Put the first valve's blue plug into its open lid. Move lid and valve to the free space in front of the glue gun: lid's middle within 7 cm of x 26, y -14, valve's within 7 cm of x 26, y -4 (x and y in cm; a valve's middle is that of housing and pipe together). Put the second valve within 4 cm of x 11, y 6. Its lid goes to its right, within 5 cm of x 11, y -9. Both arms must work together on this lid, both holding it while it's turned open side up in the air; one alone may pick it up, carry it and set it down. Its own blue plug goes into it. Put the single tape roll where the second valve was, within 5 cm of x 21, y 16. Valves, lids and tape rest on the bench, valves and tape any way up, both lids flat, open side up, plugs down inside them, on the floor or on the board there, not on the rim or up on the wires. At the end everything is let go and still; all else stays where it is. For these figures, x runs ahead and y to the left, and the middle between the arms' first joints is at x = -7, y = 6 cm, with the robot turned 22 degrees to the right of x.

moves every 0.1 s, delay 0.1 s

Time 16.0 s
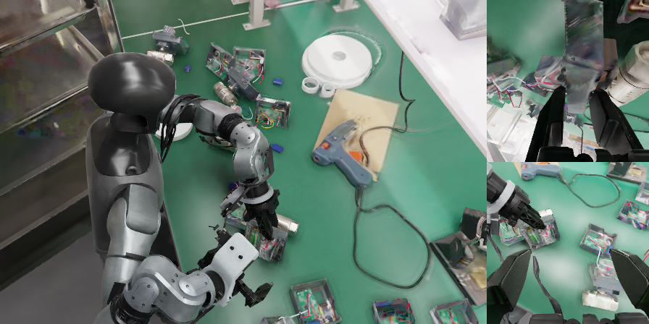C555 R503693330559562552564504423082e447688301 L515728360529583453541534585022e481696420

L502476502496499498490
L504475506497499497490
L503473505496499497490
L503473504496499498490
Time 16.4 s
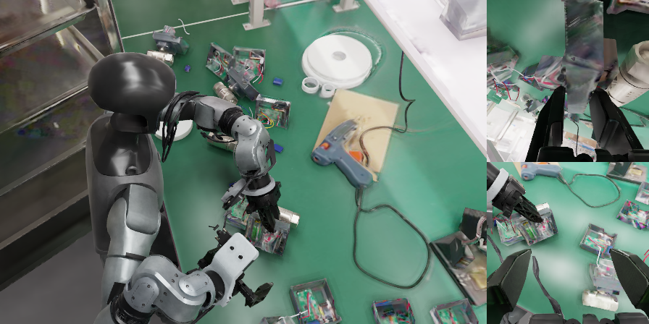C555 R503693330559562552564504423082e447688301 L516725364530583454537535586022e481694422

L504474505496499498490
L503477502496500497490
L503481504497500497490
L503483506497500497490
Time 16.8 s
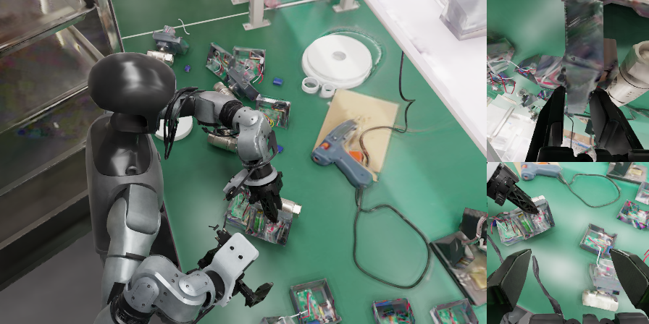C555 R503693330559562552564504423082e447688301 L517721367531583454534535587022e481693425

L504484508497499497490
L505485509496498497490
L504485508496499498490
L504485508496499498490
